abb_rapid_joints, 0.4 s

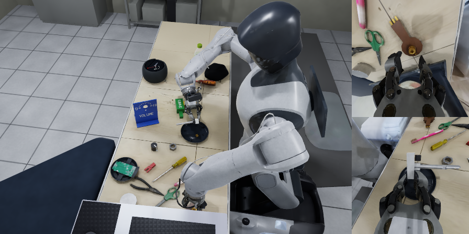R joints 6 -39 -21 -99 -22 -57 1, 306 -36 88, -35 84 -41, 94 32 -16, 17. L joints -85 -51 112 -122 72 -35 16, 271 415 80, -1 -1 -100, -90 43 0, 41. Camera 291 835 1122, 9 -64 -76, -99 -15 1
T_ROB_R: MoveAbsJ [6.3,-39.2,-21.3,-99.0,-22.4,-57.0,0.9], vmax, fine, tool0;
T_ROB_R: g_MoveTo 16.6;
T_ROB_L: MoveAbsJ [-84.6,-51.1,111.6,-121.5,72.3,-35.4,16.1], vmax, fine, tool0;
T_ROB_L: g_MoveTo 41.3;

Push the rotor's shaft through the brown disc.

T_ROB_R: g_MoveTo 0.0;
T_ROB_L: MoveAbsJ [-85.6,-51.4,112.9,-122.1,71.4,-35.2,14.5], vmax, fine, tool0;
T_ROB_L: g_MoveTo 41.9;
